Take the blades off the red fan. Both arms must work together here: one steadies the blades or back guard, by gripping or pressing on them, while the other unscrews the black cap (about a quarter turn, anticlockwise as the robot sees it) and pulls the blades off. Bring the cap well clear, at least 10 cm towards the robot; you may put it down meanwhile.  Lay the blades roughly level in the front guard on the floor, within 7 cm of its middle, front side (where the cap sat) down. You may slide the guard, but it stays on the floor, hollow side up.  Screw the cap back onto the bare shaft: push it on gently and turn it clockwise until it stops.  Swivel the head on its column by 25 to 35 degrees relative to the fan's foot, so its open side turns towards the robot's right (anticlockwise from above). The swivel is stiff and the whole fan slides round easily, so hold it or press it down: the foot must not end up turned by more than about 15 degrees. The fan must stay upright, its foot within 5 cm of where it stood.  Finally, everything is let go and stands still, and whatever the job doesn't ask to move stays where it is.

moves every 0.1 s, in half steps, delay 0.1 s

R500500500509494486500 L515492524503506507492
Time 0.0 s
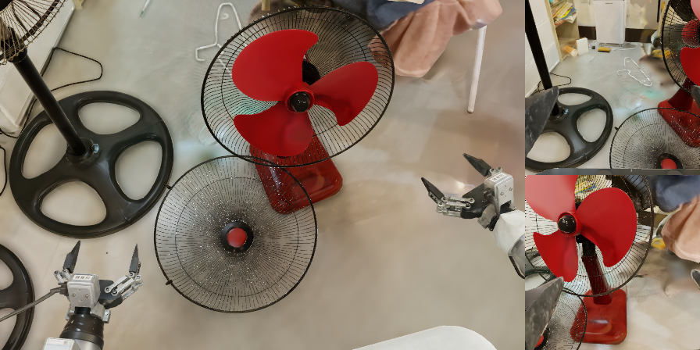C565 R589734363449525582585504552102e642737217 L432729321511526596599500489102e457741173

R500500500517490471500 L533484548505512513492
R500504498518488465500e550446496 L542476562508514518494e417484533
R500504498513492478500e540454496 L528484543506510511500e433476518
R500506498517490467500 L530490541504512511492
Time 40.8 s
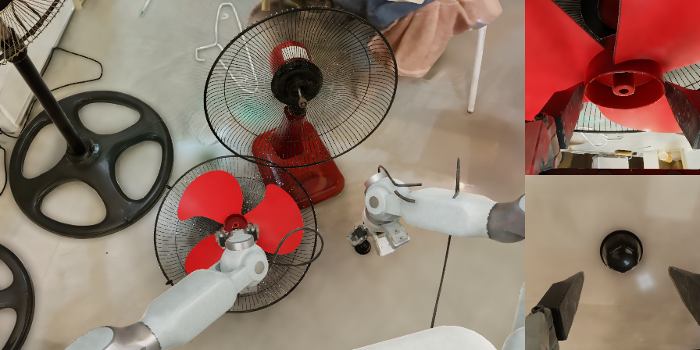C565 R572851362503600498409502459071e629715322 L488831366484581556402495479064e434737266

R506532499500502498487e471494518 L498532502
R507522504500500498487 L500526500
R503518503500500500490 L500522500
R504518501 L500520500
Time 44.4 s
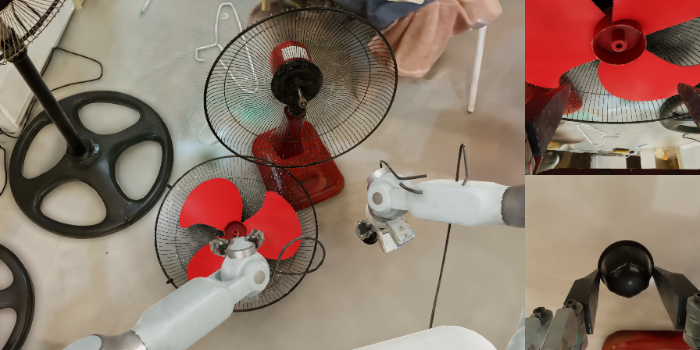C565 R572833363507600504410508458045e632699327 L488820359483582555403494478086e428734262

R444388523529486500490 L500398508509506498500
R442392520529486498490 L490400516511508496494
R438392521529486498490 L488400526515512497494e464470476
R435392525531486498490 L481404533517514496490e464468470
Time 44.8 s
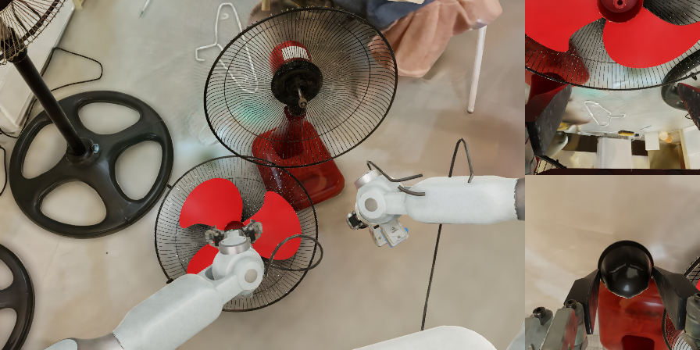C565 R563812368508597524414519453045e633689328 L487801360487579560402497482083e421728259

R435392525533486499490 L480408535520514494493
R436392523531484498490 L473412539521514496489
R438392521531484498490 L475412542521516496492
R438390523531486498490 L472412543521516496488
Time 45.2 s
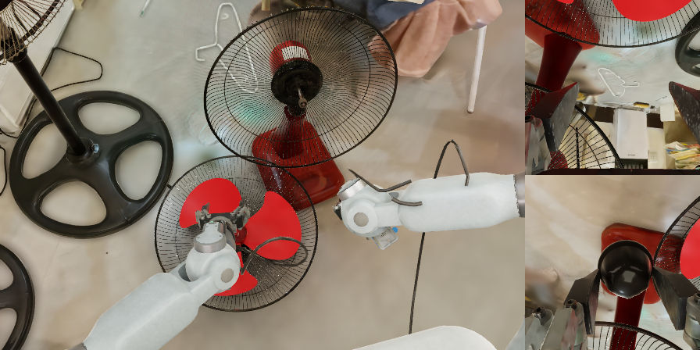C565 R552792372508589545419532450045e630683330 L483784366497570571400502493071e414721253

R438392521531486498490 L470412543521516496492
R438390523531484498490e470476514 L470414543522516494489
R440392522531486497490 L468414542522516494492
R440392522531486497490 L466414544521514496489
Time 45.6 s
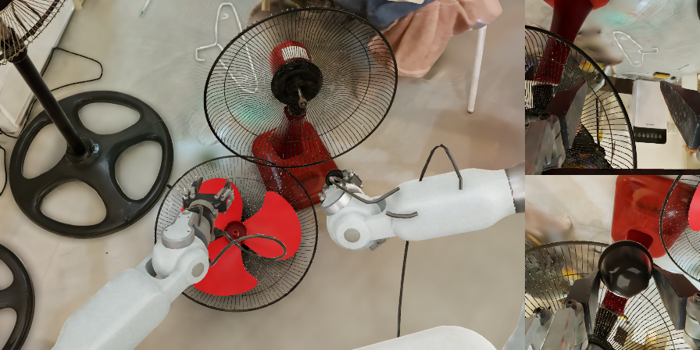C565 R542771377506577564425546452045e624678333 L478768373509559580400507506059e408712248

R438392523531484498490 L466414546521514496492
R442392524531486498490 L468412544521516496489e488482479
R444392523531486497490e448434511 L462414545521514496492e492486482
R443398529533484497490e445428509 L465420548522512494489
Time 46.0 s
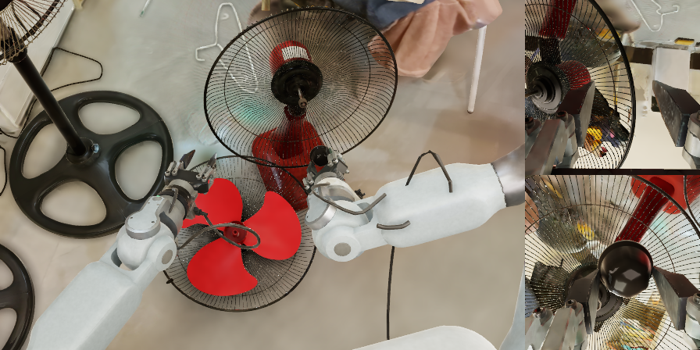C565 R529749381500560580432559456045e615671336 L472749382523544587403508521045e405707244

R446400540536484495490 L468424552521514496492
R467444540528490496490 L481452549513508499494
R482480537517494497490 L489482541
R496502530511496498460e480476500 L508500528502500498500
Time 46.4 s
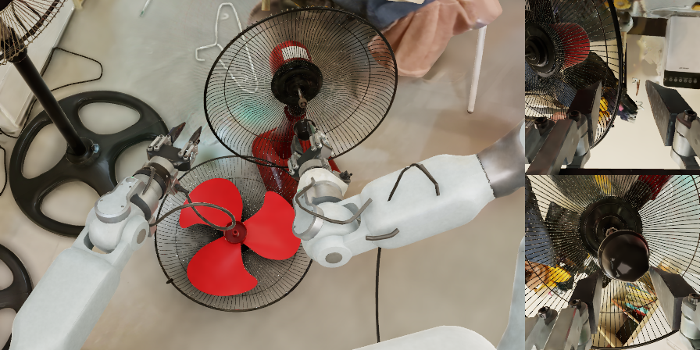C565 R522736387495544590437568463031e608663337 L468741389529536589404508528037e405706245

R495500523508496500479e476468499 L506500522
R495492522508498500500 L502500519
R500500500500500500500 L500500500
R500500500500500500500 L500500500
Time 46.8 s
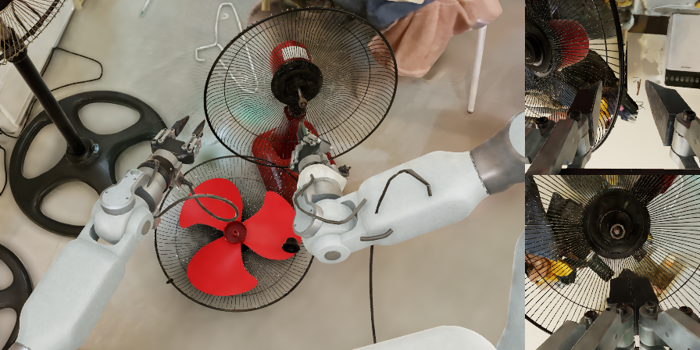C565 R521738391494540591438570465000e605660337 L470741393529535589404508528036e406708248

R498496502
R497494503
R498496502
R498496502
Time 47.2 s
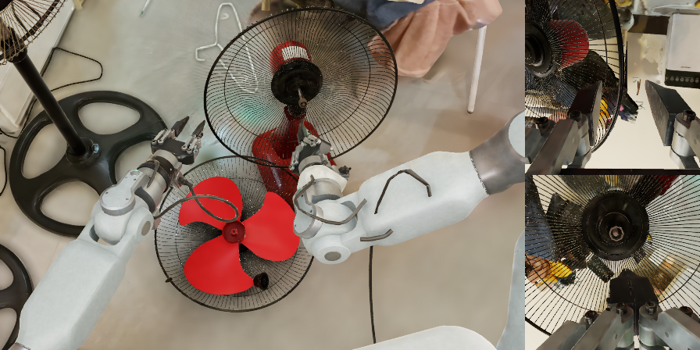C565 R521738391494540591439570465000e605660337 L470741393529535589404508528036e406708248

R498496502
R498496502
hold
hold
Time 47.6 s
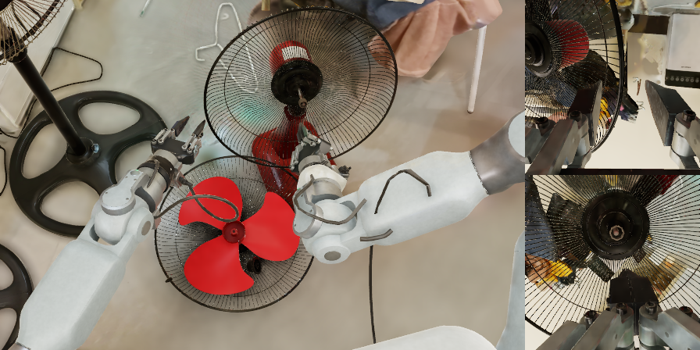C565 R521738391494540591438570465000e605660337 L470741393529535589404508528036e406708248

hold
hold
hold
hold
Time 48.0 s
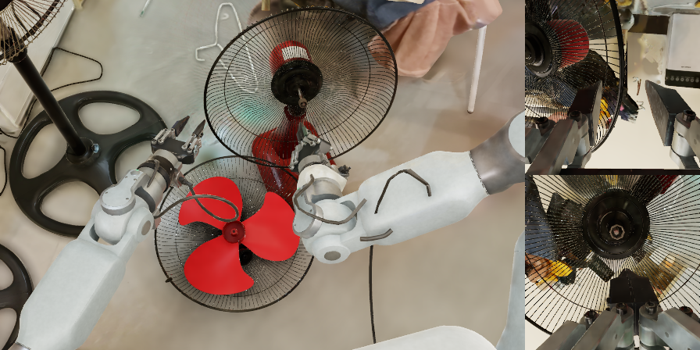C565 R521737391493540591438570465000e605660337 L470741393529535589404508528036e406708248

hold
hold
hold
hold
